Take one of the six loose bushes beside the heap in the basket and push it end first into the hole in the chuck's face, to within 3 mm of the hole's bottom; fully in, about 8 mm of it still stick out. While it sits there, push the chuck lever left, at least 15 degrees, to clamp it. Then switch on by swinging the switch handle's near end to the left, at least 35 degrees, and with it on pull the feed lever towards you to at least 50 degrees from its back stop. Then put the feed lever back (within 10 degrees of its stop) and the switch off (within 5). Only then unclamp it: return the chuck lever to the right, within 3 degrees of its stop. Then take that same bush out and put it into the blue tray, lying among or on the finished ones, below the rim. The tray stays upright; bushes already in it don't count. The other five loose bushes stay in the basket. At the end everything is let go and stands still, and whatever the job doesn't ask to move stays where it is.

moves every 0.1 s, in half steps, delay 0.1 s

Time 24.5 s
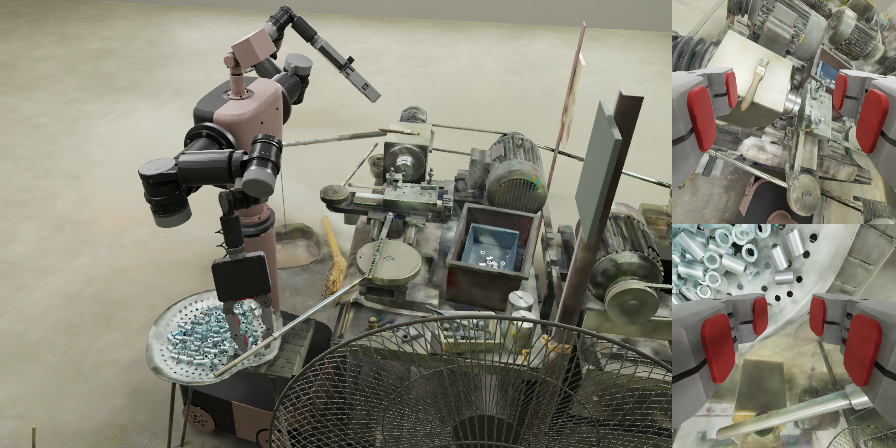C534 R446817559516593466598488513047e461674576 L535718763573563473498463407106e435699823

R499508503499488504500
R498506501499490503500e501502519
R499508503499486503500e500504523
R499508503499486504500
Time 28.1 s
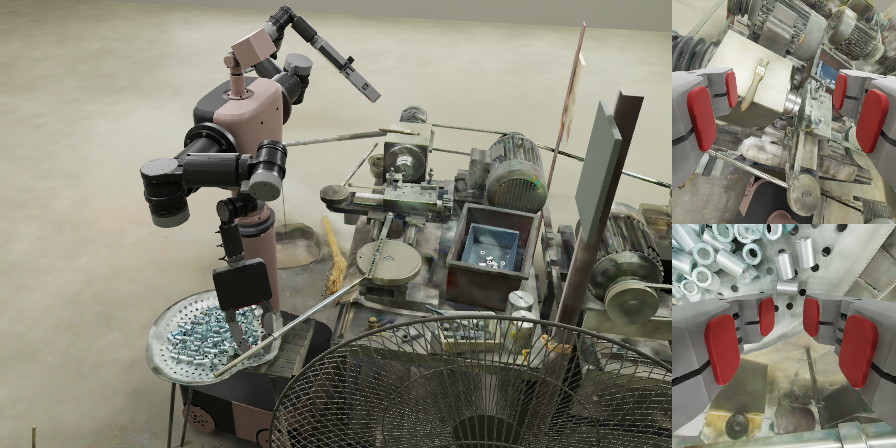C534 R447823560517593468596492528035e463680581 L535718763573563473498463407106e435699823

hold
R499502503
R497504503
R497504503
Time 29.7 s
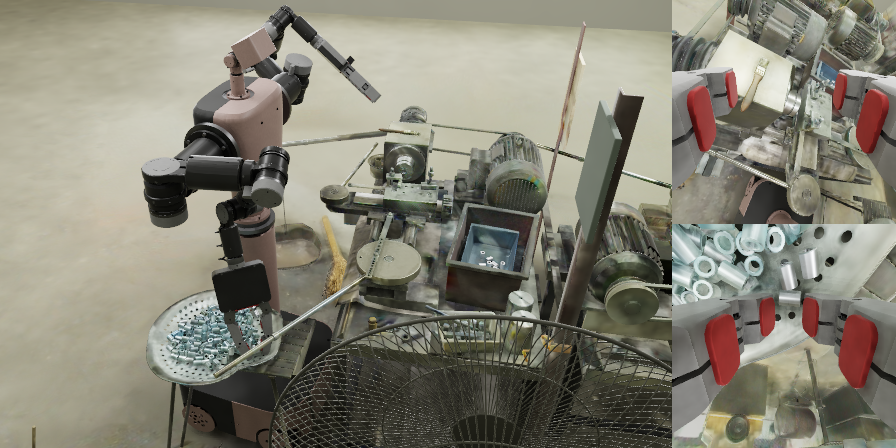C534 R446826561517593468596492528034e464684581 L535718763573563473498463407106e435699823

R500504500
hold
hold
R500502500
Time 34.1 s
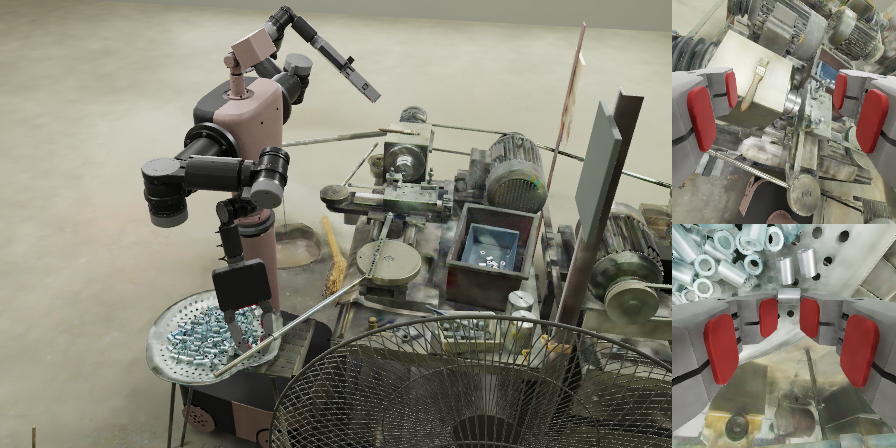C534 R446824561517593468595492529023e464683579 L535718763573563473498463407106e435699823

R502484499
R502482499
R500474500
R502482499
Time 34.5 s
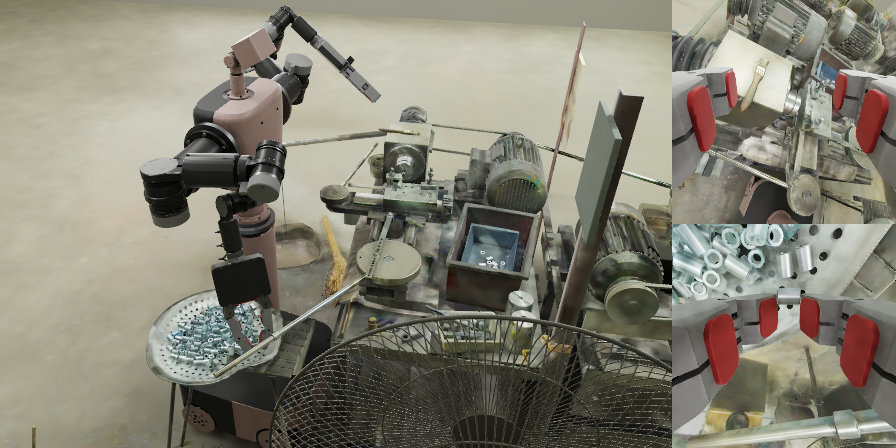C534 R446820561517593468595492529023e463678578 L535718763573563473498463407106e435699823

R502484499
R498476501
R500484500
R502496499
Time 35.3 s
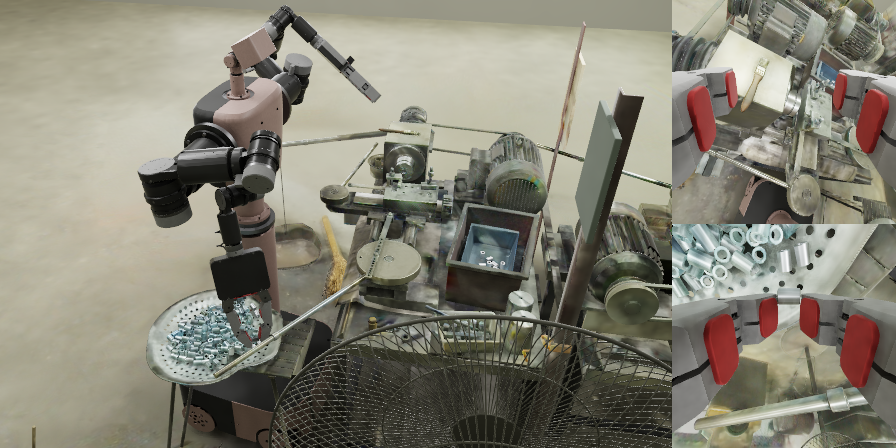C534 R446815561517593468595492529023e460672577 L535718763573563473498463407106e435699823

hold
R501500502502506499500e499498498
R499498504503522497500e497494486
R500496511506540494500e495490470
R502496523514558491500e492486454
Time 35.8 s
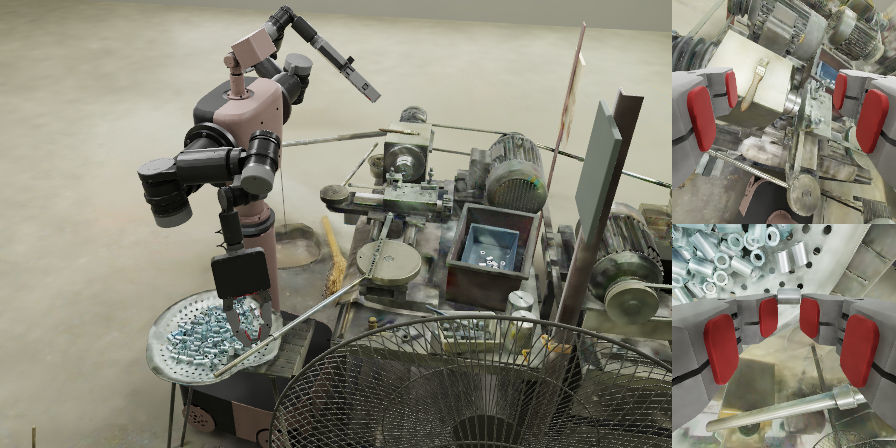C534 R445815562515594468598490517023e459671574 L535718763573563473498463407106e435699823

R505494537517574489500e484480440
R517490553521584488500e480480433
R532484571528590488500e471478427
R550474586534594488500e464476424
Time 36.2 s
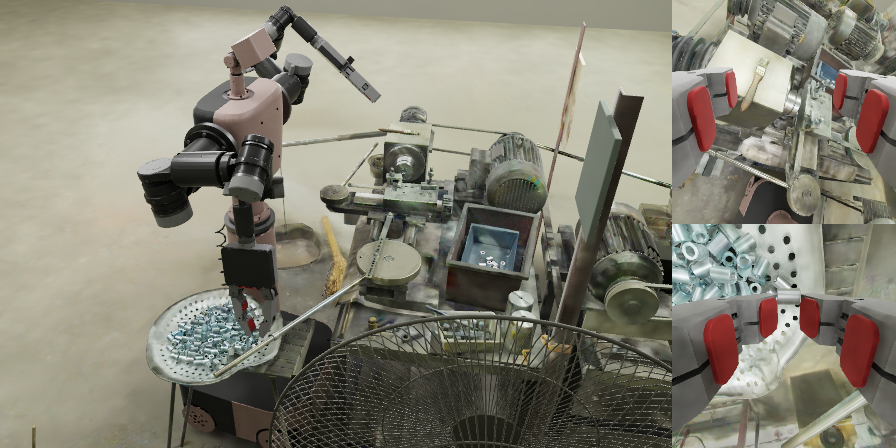C534 R447813572506597476590485459023e456667561 L535718763573563473498463407106e435699823

R572460593536596487500e458478426
R589446593538594488500e456482431
R602434586540584488500e453486436
R610426573538574488500e454488444
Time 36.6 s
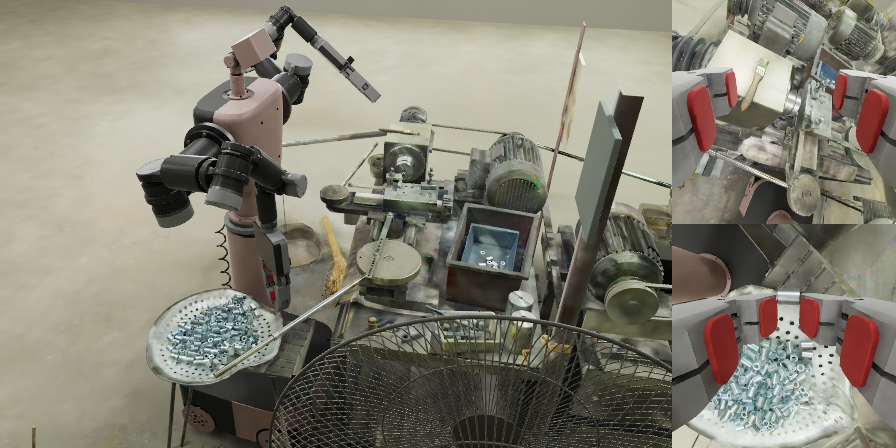C534 R463804592506600501538499408023e447663546 L535718763573563473498463407106e435699823

R598430554533560490500e462492459
R579440535525544493500e470494470
R549462518516526496500e483498483
R518486504506510498500e494500494
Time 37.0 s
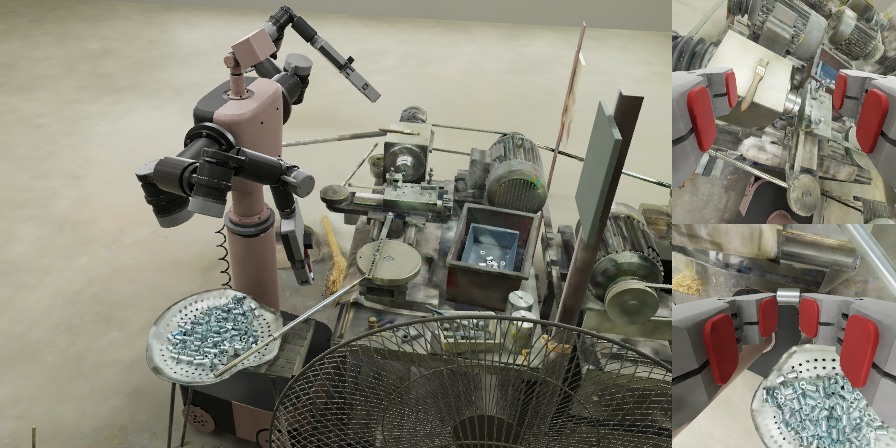C534 R481790603516597519499519402023e439661537 L535718763573563473498463407106e435699823

R503498501
hold
hold
hold
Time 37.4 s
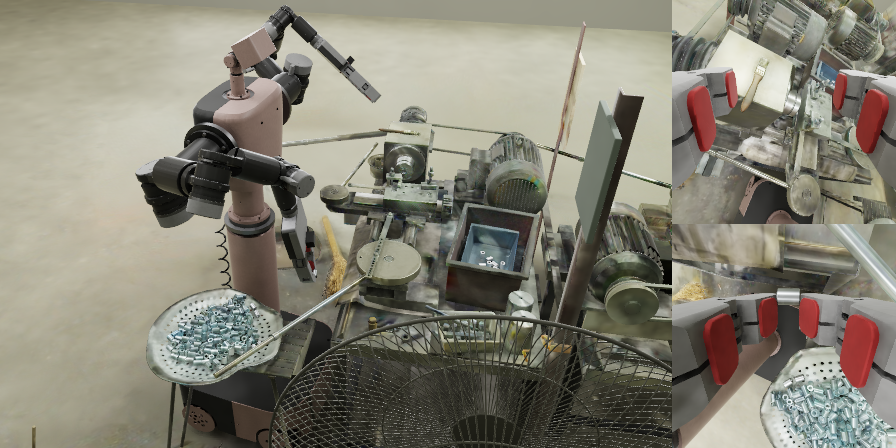C534 R483789603517597520496521402023e439661537 L535718763573563473498463407106e435699823

R501500508503500501500e503502501
R501498532508504504500e510506505
R502496563515508505500e519510510
R501492596522510507500e527514516
R501486619529516511500e532520518
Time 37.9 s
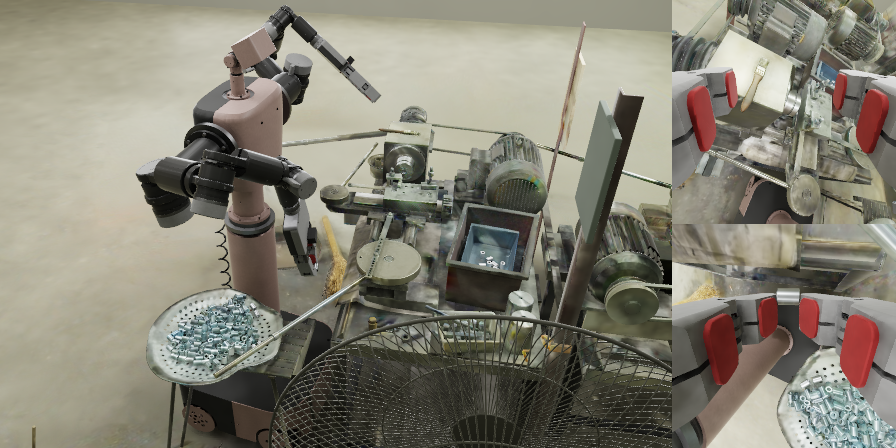C534 R483788613516595527492529405023e441663538 L535718763573563473498463407106e435699823

R504480639535520513500e536524523
R511470652538524516500e543530529
R518460661541528519500e544536533
R530452664542534521500e546540539
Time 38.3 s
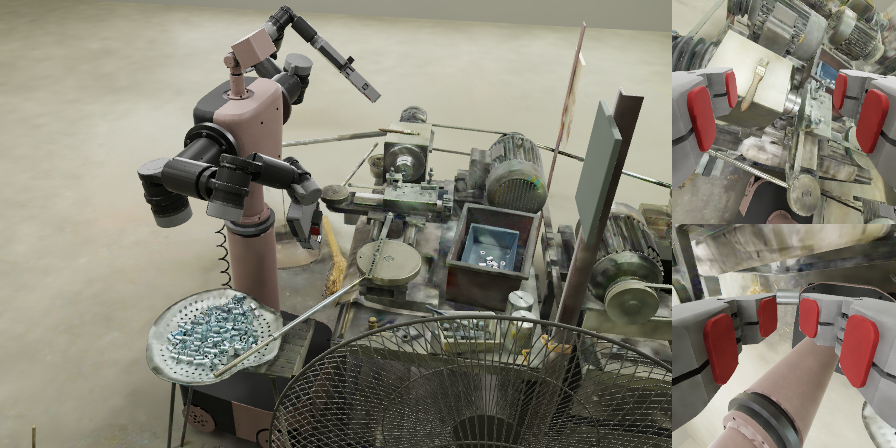C534 R486782645513586550472552419023e449668543 L535718763573563473498463407106e435699823

R538444663543538525500e545544543
R548440655543540529500e544548546
R562442641541544530500e541550547
R566448627539546532500e536552551
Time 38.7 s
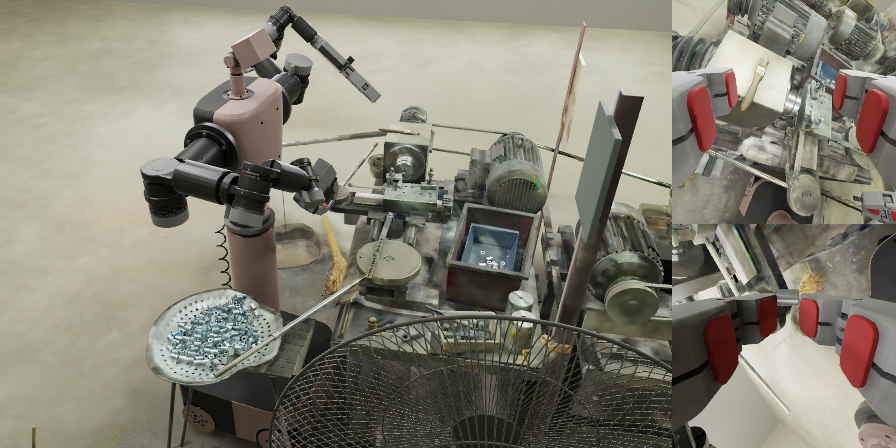C534 R497769679517568571440564453023e459678552 L535718763573563473498463407106e435699823

R571458606536548536500e531552550
R574472586533548539500e525550552
R572488570529548538500e521548552
R566506553523548540500e515544552
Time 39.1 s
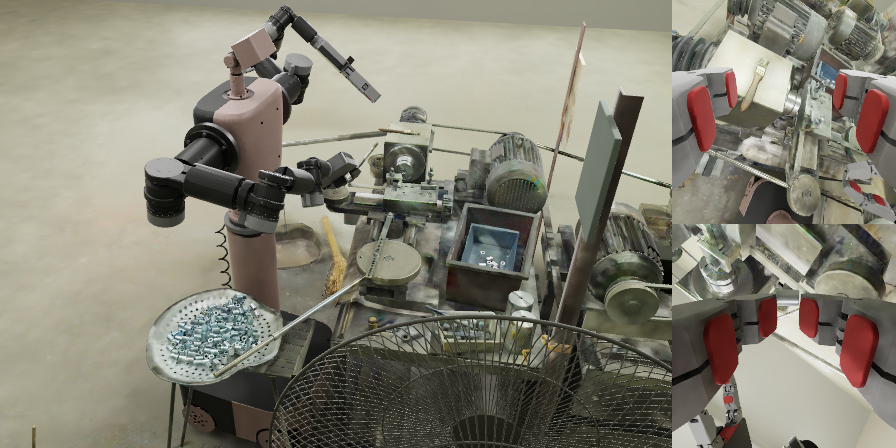C534 R514761700530553579414551498023e465689563 L535718763573563473498463407106e435699823

R553516540521544539500e511546549
R540532528518542543500e508544544
R528540519514536538500e505536543
R516542515510530535500e501530538
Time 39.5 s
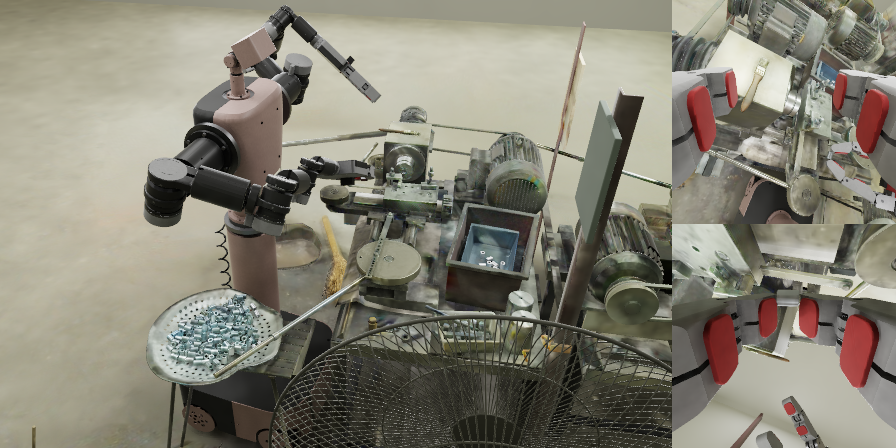C534 R526766707540553575408521534023e467698573 L535718763573563473498463407106e435699823

R508540510507524530500e501524532
R500536506504520524500e500518528
R497528503502514518500e499514520
R497516503502508510500e500508513
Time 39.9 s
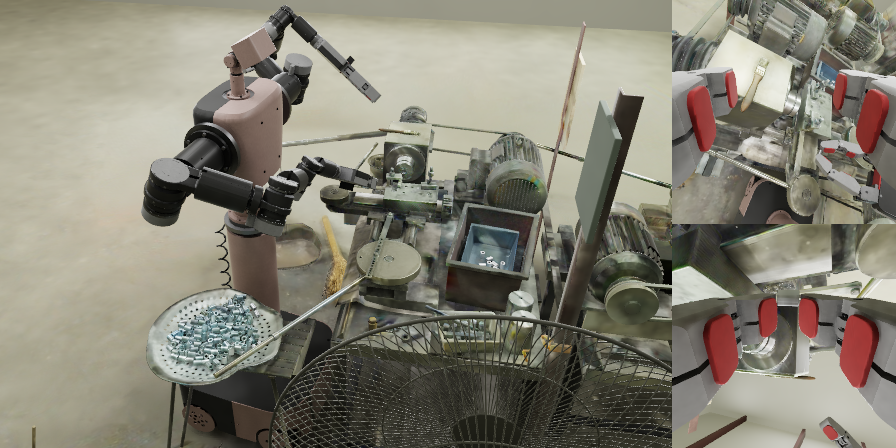C534 R528774709542558570414500551023e468703579 L535718763573563473498463407106e435699823

R499504503e500502506
hold
hold
hold
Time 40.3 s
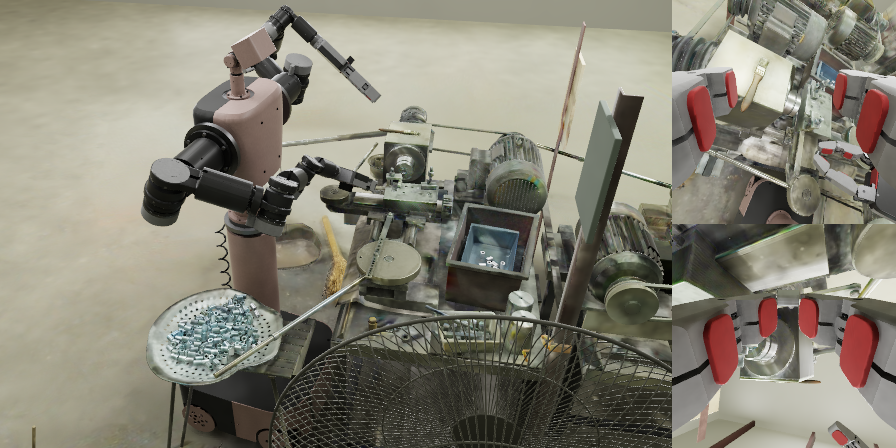C534 R528775709542558570416496554023e468704580 L535718763573563473498463407106e435699823

hold
R499508498
R499516498
R499518498
R499518496e501504502
R499518496e501502502
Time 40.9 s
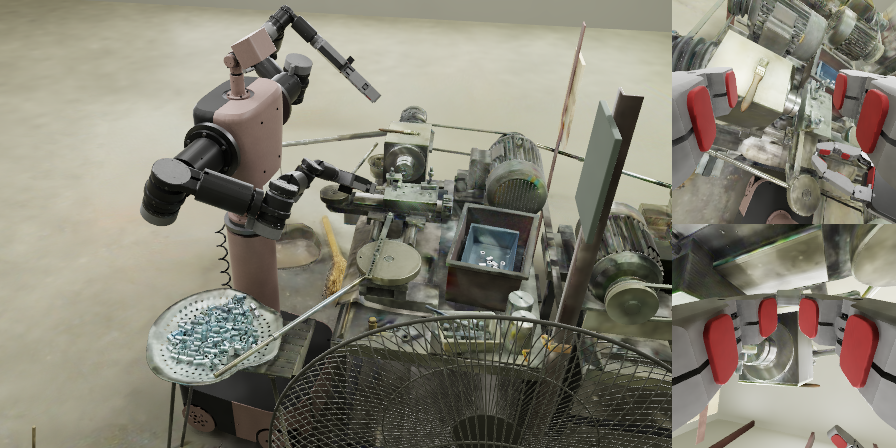C534 R527778709541558570416496553023e467706580 L535718763573563473498463407106e435699823

R499520496
R499516498
R500510500
R500508500
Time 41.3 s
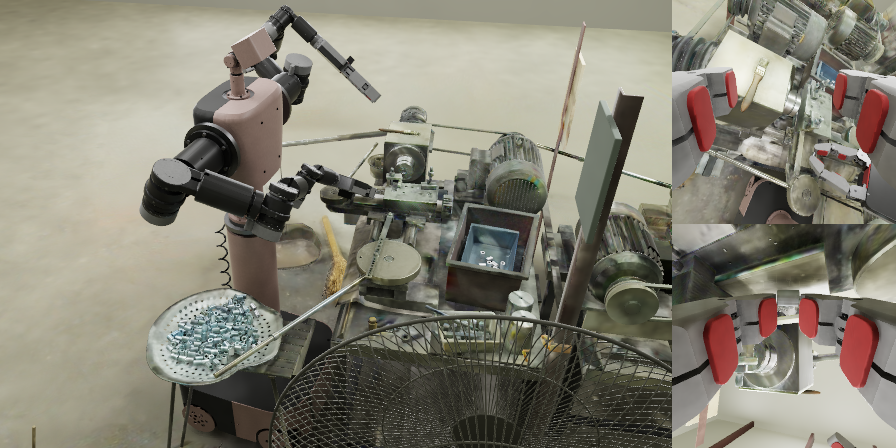C534 R527782708542559570415497553023e467708580 L535718763573563473498463407106e435699823

R500508500
R500506500
hold
R500500500500500500514
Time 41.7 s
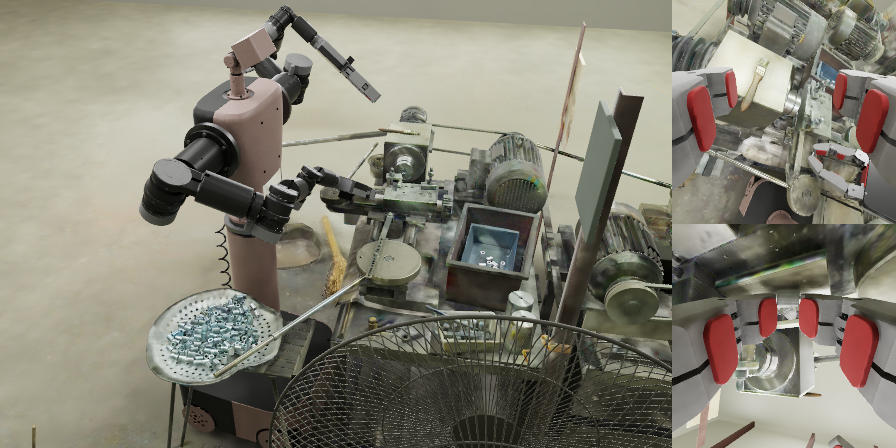C534 R528783708542559569416497554023e467709580 L535718763573563473498463407106e435699823

R500500500500500500514
hold
hold
hold
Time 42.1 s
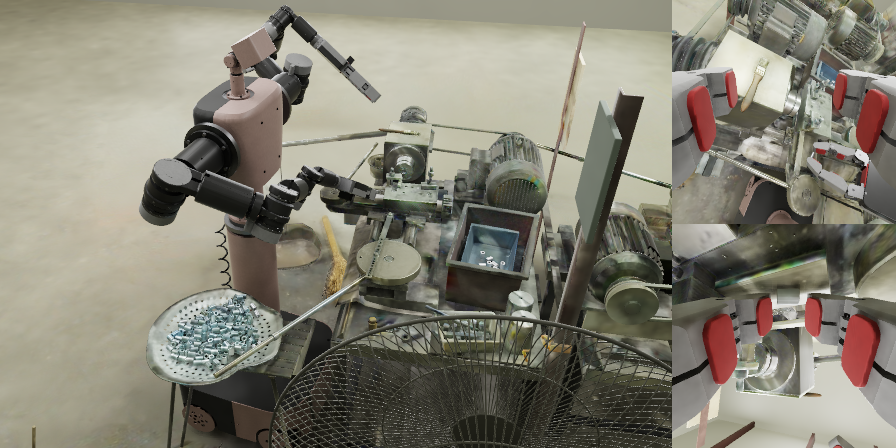C534 R528783708542559569416497554036e467709580 L535718763573563473498463407106e435699823

hold
hold
hold
hold
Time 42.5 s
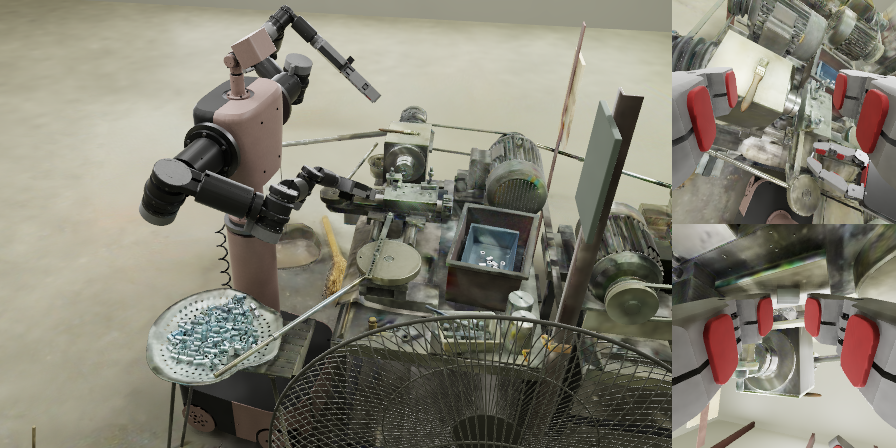C534 R528783708542559569416497554037e467709580 L535718763573563473498463407106e435699823

hold
hold
hold
hold
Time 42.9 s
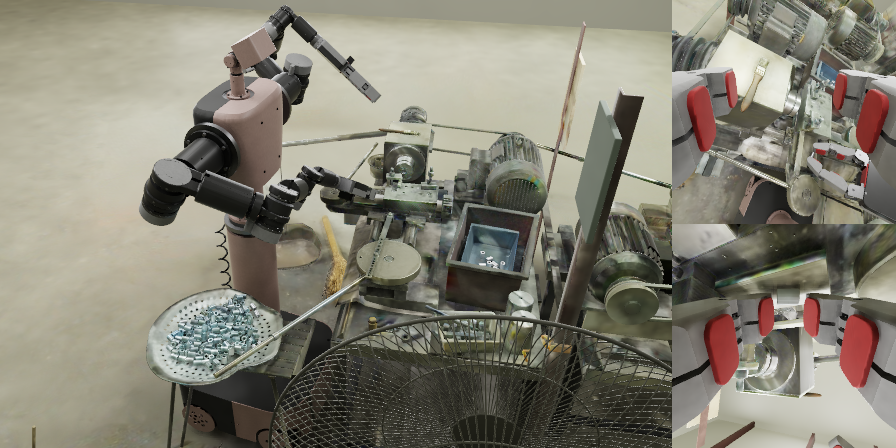C534 R528783708542559569416497554036e467709580 L535718763573563473498463407106e435699823

hold
R500492500
R500486500
R500484500
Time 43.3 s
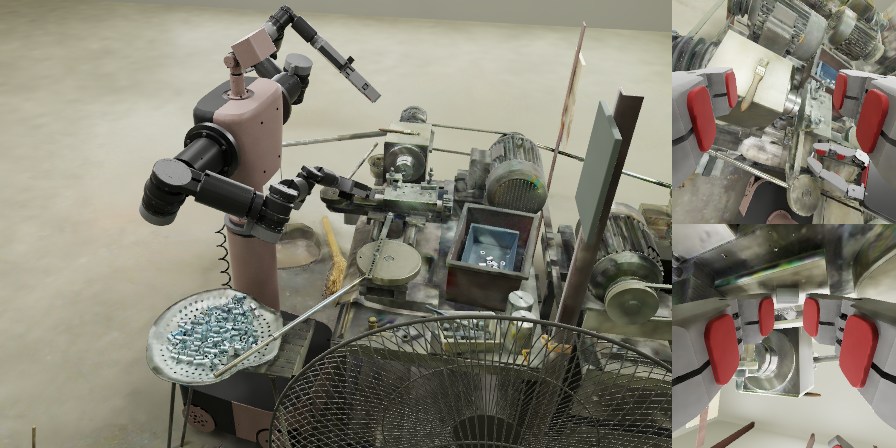C534 R527782708542559569415497553035e467708580 L535718763573563473498463407106e435699823

R500484500e501470504
R500478500e501462504
R503474497
R502472499
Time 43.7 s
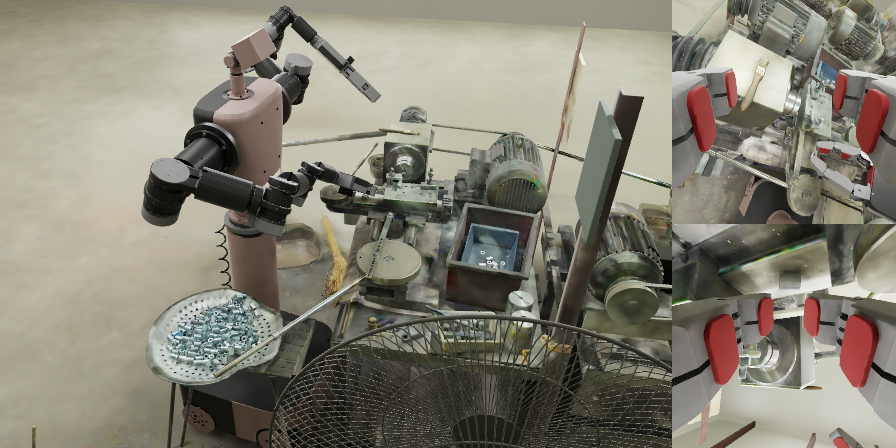C534 R528778708542559569416497554036e468702580 L535718763573563473498463407106e435699823

R500482500
R500482500500500500540
R500476500500500500540
R502472499499500498540
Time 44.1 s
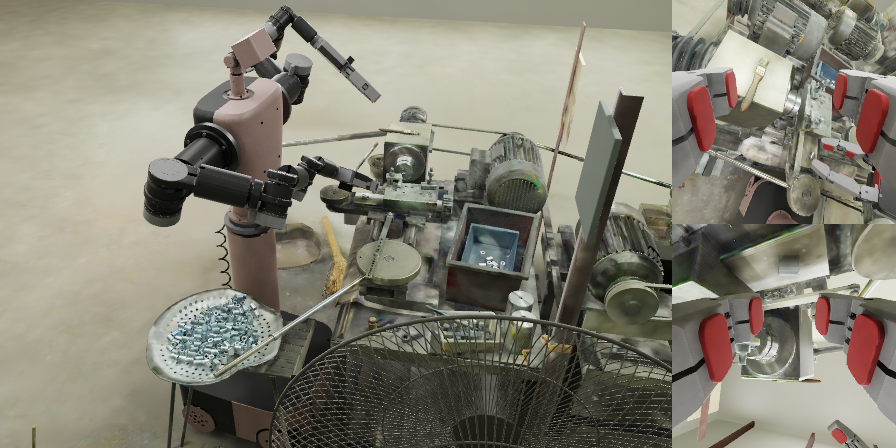C534 R528774708542559569416497553067e467697580 L535718763573563473498463407106e435699823

R502482499500500500532
R500482500500500500513
R500476500
R502472499
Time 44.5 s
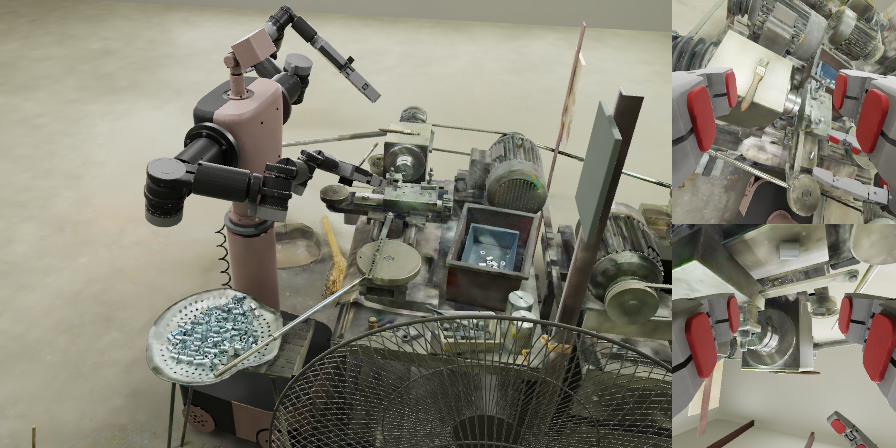C534 R528769708542559569415497553106e467692580 L535718763573563473498463407106e435699823

R502482499
R500494500
hold
hold
